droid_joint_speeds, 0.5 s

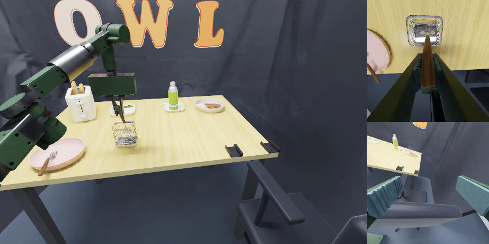R joints 148 19 -66 -139 111 83 33, 341 -468 303, 94 1 -34, 13 -94 32, 86. L joints -18 93 -18 -18 -78 111 -30, 761 280 188, 3 1 -100, 14 -99 0, 16. Torso joints 466. Base. Camera 130 1 486, 88 3 -48, 3 -100 0

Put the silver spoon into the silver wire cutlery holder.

[0.00, 0.00, 0.00, 0.00, 0.00, 0.00, 0.00, 0.00, 0.02, 0.16, 0.00, 0.40, 0.07, -0.07, 0.23, 0.58, 0.000, 0.000, 0.000, 0.000]
